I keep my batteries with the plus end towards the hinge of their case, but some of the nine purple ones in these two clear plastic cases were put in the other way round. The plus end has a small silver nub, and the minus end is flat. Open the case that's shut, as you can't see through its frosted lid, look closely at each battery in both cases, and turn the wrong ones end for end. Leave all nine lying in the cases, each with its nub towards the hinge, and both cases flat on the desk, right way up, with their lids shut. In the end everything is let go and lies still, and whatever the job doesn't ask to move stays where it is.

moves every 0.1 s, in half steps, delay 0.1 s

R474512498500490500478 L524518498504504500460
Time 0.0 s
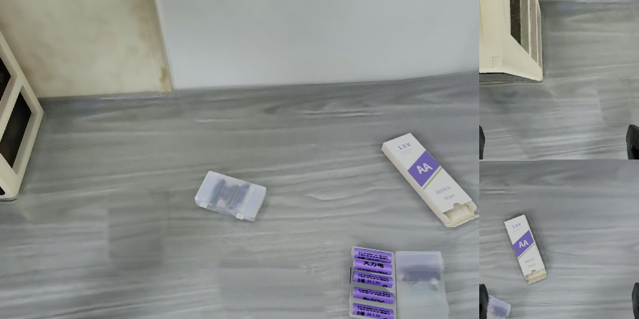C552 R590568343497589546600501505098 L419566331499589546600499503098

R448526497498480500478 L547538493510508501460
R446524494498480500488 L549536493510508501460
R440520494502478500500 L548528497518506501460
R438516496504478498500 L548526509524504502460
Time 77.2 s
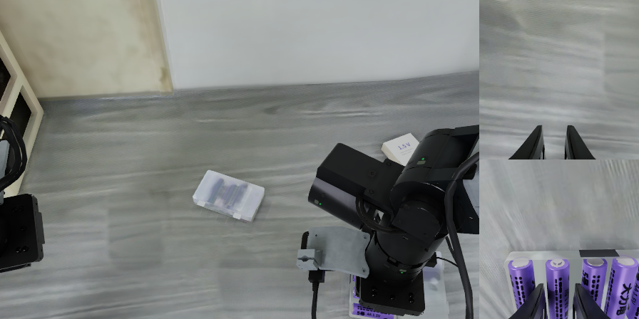C552 R538637301501600499519500598021 L434611308491591540597500523017

R506508496496500496500
R504504498
R504502498
R504502498
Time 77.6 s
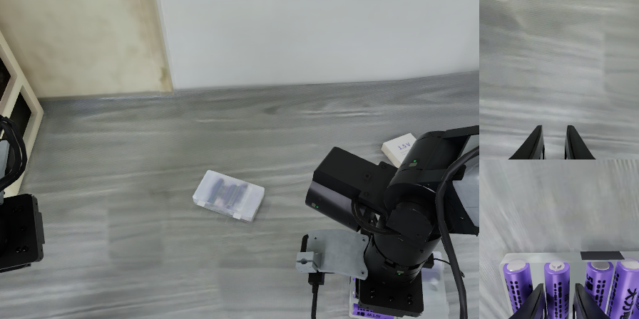C552 R539638301502600499519501598021 L434611308491591540597500523017

R504502498
R504502498
R504502498
R504500498
R504502498
R504502498
R504500496
R504500496
R504500498
R504500498
R504502498498500498495
R504502496498500498495
R504500496496500498493
R504500496496500498493
R504502496496500498494
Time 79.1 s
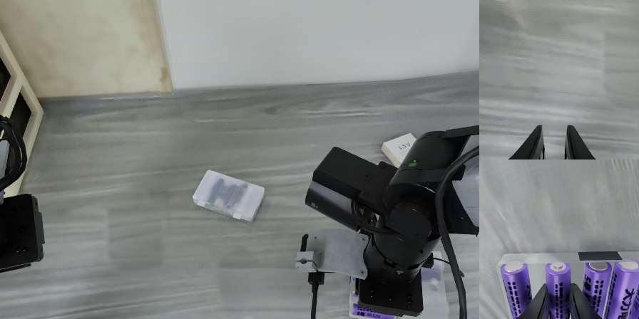C552 R539638302503600499519500598014 L434611308491591540597500523017

R502500494496500498495
R502500494496500498495
R494478502503500508506
R485456509511500519500
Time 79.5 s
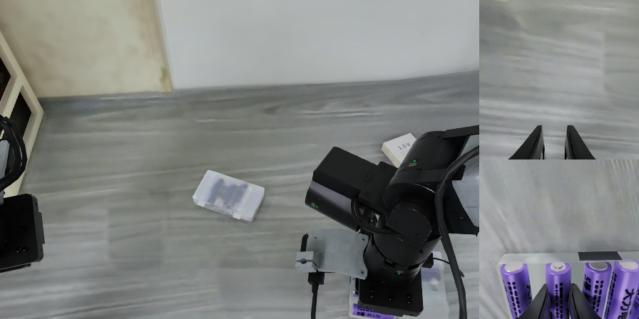C552 R539638302503600499519500598014 L434611308491591540597500523017

R479436513518500529500
R477422515522500533500
R483432511518498529500
R490448505515500523500
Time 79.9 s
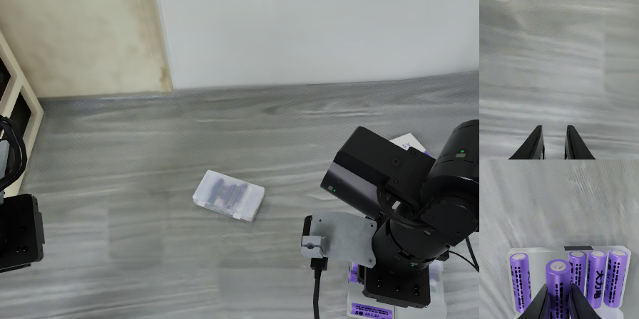C552 R535628304487599511520492598014 L434611308491591540597500523017

R473472508507488511500
R455490515502476502500
R437500520498466494500
R424500525500460496500
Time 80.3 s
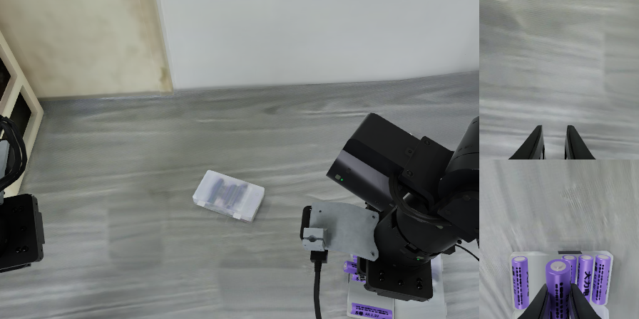C552 R532627306487599510513492599014 L434611308491591540597500523017

R420496525502458498500
R422496525502456498500
R422498523502456496500
R426500521500456496500
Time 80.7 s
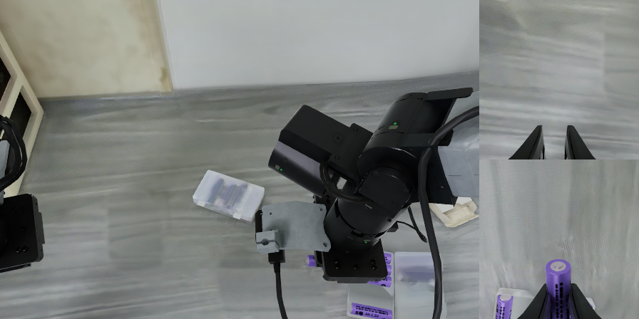C552 R520628310490599508493492599014 L434611308491591540597500523017

R449498513500468498500
R474494506504452498500
R490492497506432496500
R494490496508412495500
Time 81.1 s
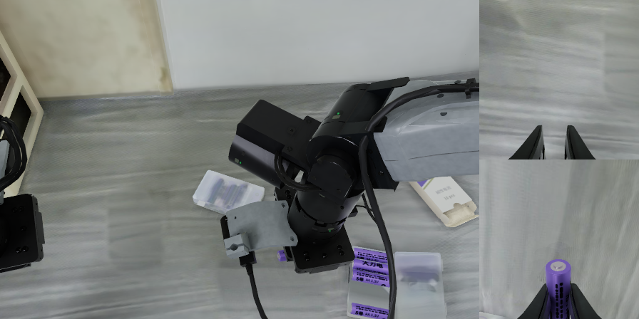C552 R514629312490599507473491596014 L434611308491591540597500523017

R494490496510404495500
R496500496504426494500
R498510496500452494500
R500518496497474492500
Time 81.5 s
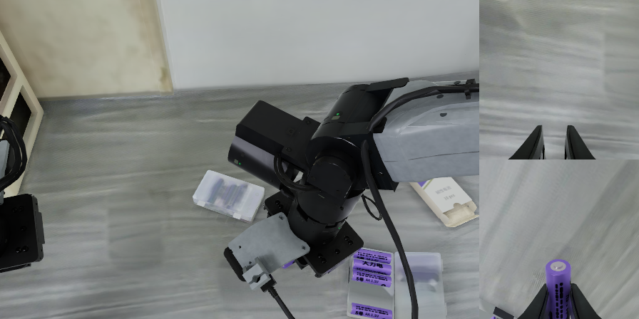C552 R514629312491599507441489580014 L434611308491591540597500523017

R500522494495486492500
R500522494493492491500
R500520494493494491500
R498512496494494496500
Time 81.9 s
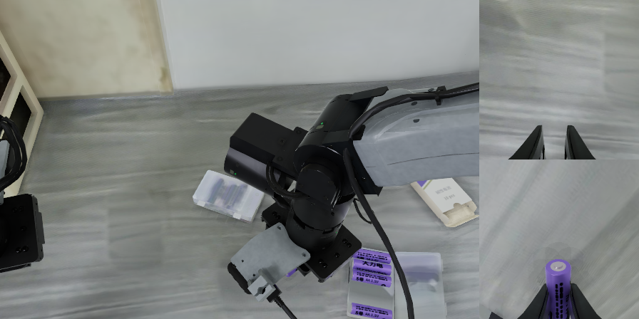C552 R515634311497600503437495577014 L434611308491591540597500523017

R500510496496496496500
R500508494496496496500
R500508494496496496500
R500510494494496496500
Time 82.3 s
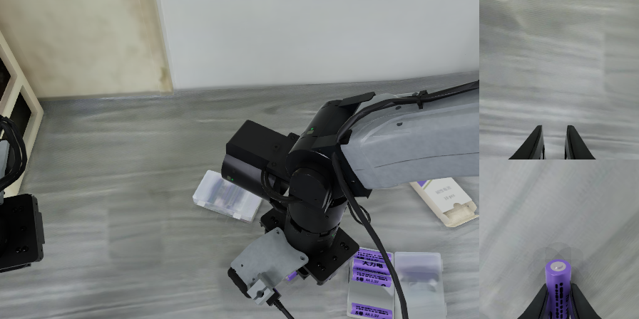C552 R516636311499600502436498577014 L434611308491591540597500523017

R500510494494496496500
R500506496
R498502496
R498498496498498500540
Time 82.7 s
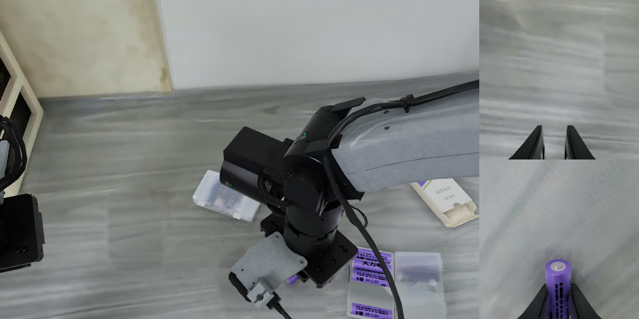C552 R516638311501600501436500577014 L434611308491591540597500523017

R498498496498498500540
R498498496498498500540
R498498496498498500522
R498498496498498500513
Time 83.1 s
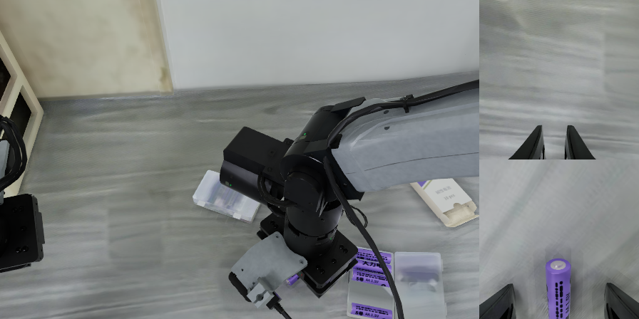C552 R516638310501600501436500577072 L434611308491591540597500523017

R498498496
R498498498
hold
hold
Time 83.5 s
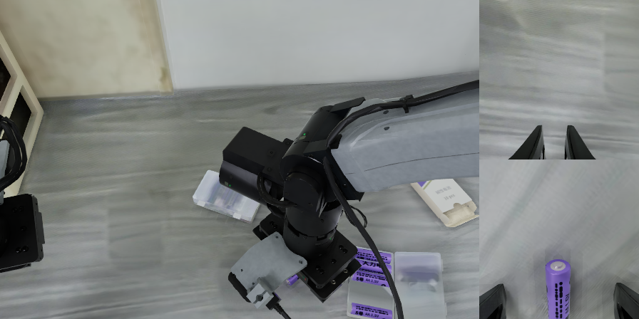C552 R516638311501600501436500577073 L434611308491591540597500523017

R500498498
R500496498
R500496498498544502500
R500498496498590502500
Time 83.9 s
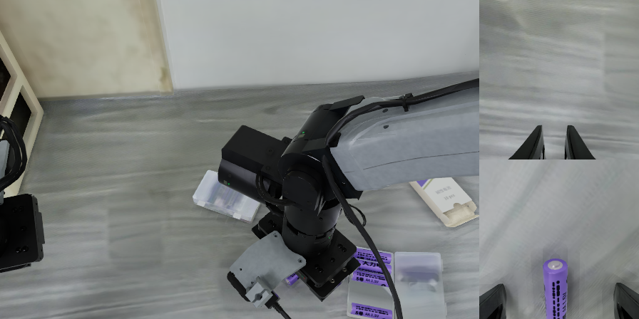C552 R516637311501600501437500578073 L434611308491591540597500523017

R502498496498628502500
R502498496498648502500
R502498496498658502500
R502498496498662502500
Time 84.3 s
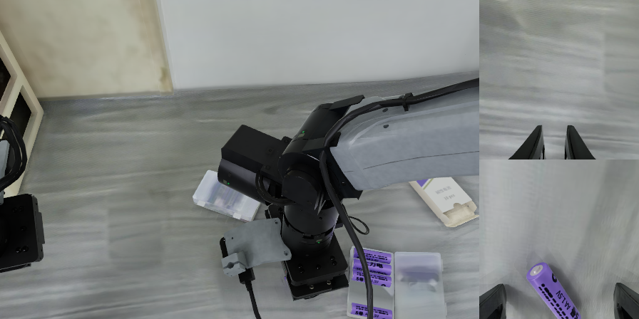C552 R516637311500600501495499600074 L434611308491591540597500523017

R502498498498664502500
R502498498498666502500
R500498498498668502500
R500498500500668502500
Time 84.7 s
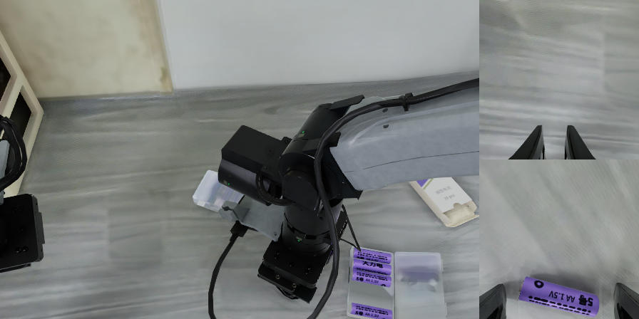C552 R516637310500600500566500575074 L434611308491591540597500523017

R500498500500668502500
R500498502500668502500
R500498502500668502500
R502498502500668500500
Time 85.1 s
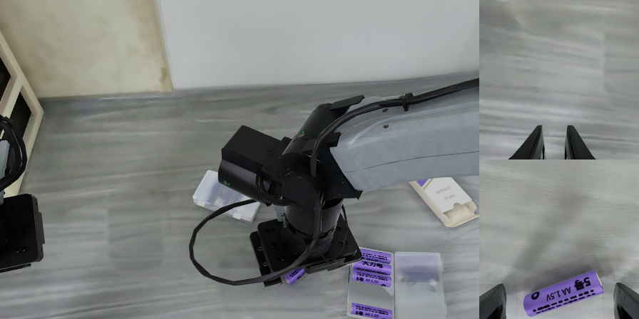C552 R516637310500600499600500507074 L434611308491591540597500523017

R502498504500668500495
R502498504502668500495
R502500504502624498493
R504502504502578498493
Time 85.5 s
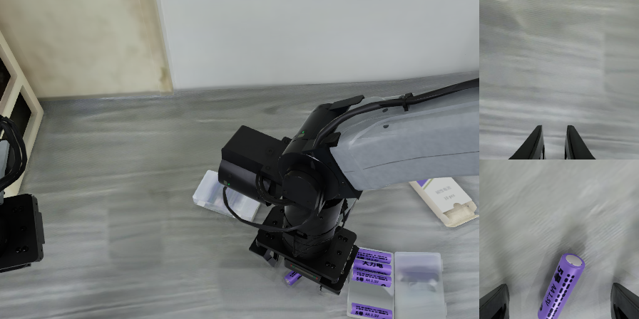C552 R516637309499600499578500437068 L434611308491591540597500523017

R504502504502542498493
R504502504502522498493
R504502504502514498493
R504502504502508498493
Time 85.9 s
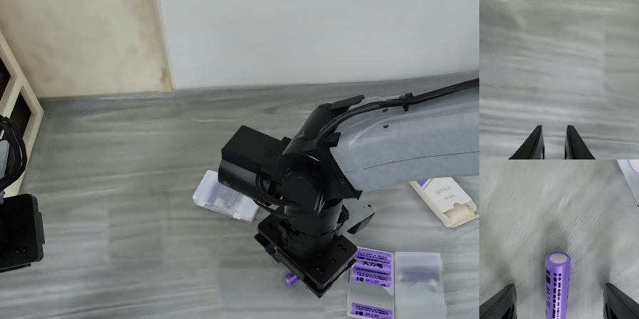C552 R516637309499600499567499426057 L434611308491591540597500523017

R504502504502506498493
R504502504502506498493
R504502504502504498493
R504502506504504498493
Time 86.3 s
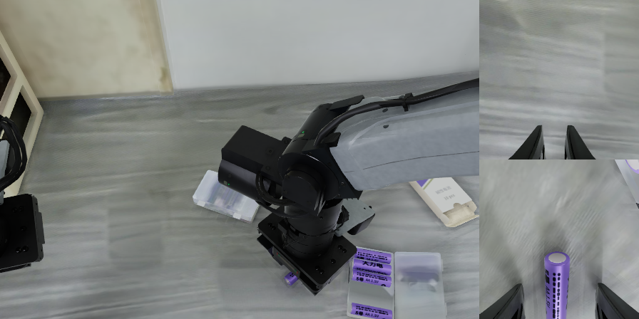C552 R516637309499600499566499425047 L434611308491591540597500523017

R504502506504504498493
R504502506504504498493
R504502506504504498493
R504502506504504498493
